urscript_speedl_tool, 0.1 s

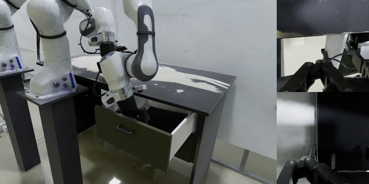R 7 467 689, 33 94 0, 86 -31 -41, 86. L -127 292 860, 13 91 -40, 83 -32 -46, 48. Camera 665, 1 39 92, 100 -3 0

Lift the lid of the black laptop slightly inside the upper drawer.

speedl(in_tool([0.000, 0.000, 0.000, 0.00, 0.00, 0.00]), a=5) # right
rq_move(6) # right
speedl(in_tool([0.000, 0.000, 0.000, 0.00, 0.00, 0.00]), a=5) # left
rq_move(117) # left
